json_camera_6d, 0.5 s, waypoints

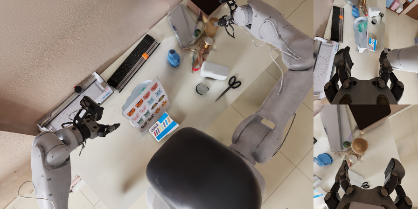R 337 -410 1182, -14 -22 97, 95 -32 7, 110. L -180 55 930, 63 -35 70, 75 53 -41, 79. Camera 1236, 0 -21 -98
{"right": {"position": [0.337, -0.410, 1.182], "rotation": [-0.292, -0.923, -0.252, 0.946, -0.318, 0.069], "gripper": 0.110}, "left": {"position": [-0.180, 0.055, 0.930], "rotation": [0.224, -0.777, -0.588, 0.745, 0.526, -0.411], "gripper": 0.079}}

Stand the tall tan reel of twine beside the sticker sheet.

{"right": {"position": [0.337, -0.410, 1.182], "rotation": [-0.292, -0.922, -0.252, 0.945, -0.319, 0.070], "gripper": 0.110}, "left": {"position": [-0.242, 0.114, 0.901], "rotation": [0.144, -0.798, -0.585, 0.813, 0.433, -0.390], "gripper": 0.080}}
